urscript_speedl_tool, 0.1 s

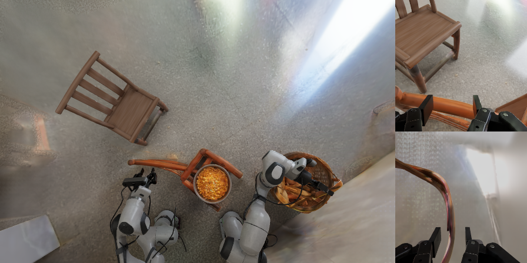R 626 1102 -182, 84 -9 -53, -8 -100 4, 38. L -309 1210 -80, 7 74 67, 99 -15 6, 59. Camera 1722, -2 99 11, 100 2 0

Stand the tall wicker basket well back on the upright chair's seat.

speedl(in_tool([0.000, 0.007, 0.000, 0.04, 0.01, 0.01]), a=5) # right
rq_move(255) # right
speedl(in_tool([0.000, 0.000, 0.000, 0.00, 0.00, 0.00]), a=5) # left
rq_move(81) # left
